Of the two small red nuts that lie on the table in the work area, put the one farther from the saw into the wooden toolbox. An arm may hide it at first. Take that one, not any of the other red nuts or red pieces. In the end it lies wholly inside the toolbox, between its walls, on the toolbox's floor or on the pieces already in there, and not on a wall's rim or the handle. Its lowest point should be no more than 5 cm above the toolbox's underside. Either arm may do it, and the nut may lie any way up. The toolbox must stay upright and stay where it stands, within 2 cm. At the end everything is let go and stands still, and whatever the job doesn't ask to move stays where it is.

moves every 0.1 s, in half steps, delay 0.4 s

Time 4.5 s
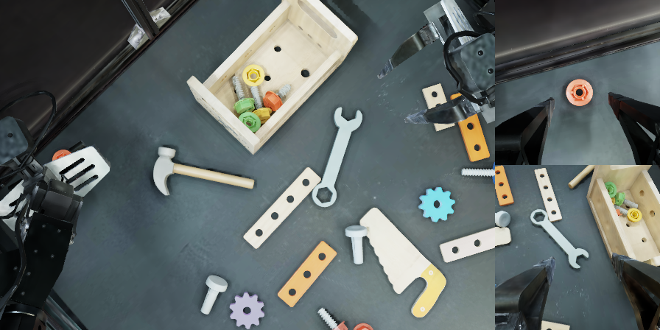C587 R546655280433566466446488583060 L427684260469586541583504555059

L497526503
L497520500
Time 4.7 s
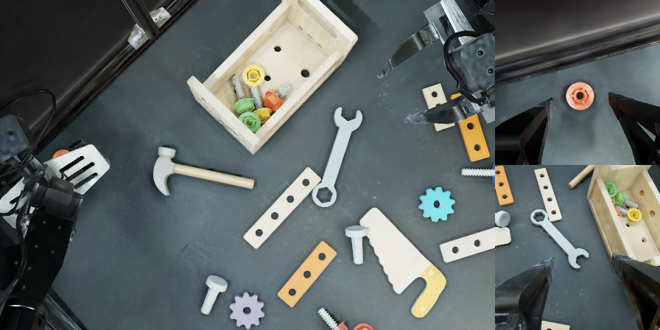C587 R546655280433566466446488583060 L426685260469586541583504555059

L499516499
L500512497
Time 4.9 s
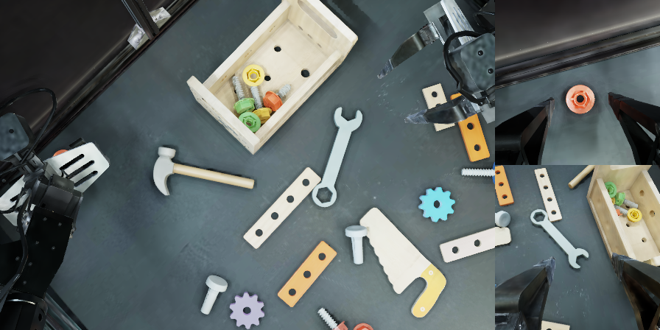C587 R546655280433566466446488583060 L426686261469586541583504555059

L501512496
L501512496
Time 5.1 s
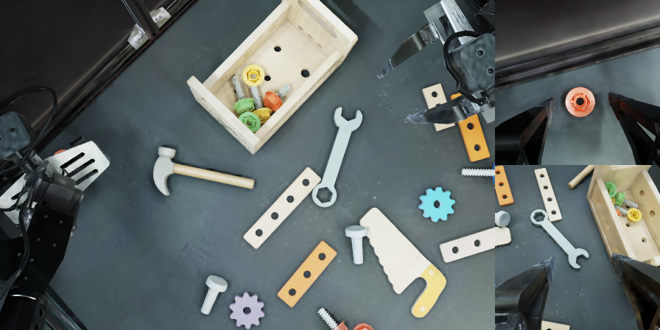C587 R546655280433566466446488583060 L426687262469586541584504555059

L501512496
L500508497
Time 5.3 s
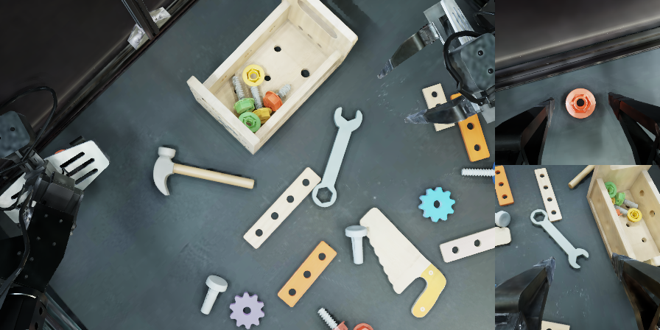C587 R546655280433566466446488583060 L425687262469586541583504555059

L500506497
hold
hold
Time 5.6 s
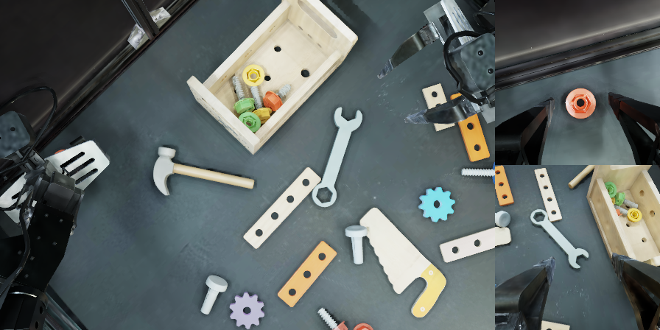C587 R546655280433566466446488583060 L425688261469586541583503555059

hold
hold
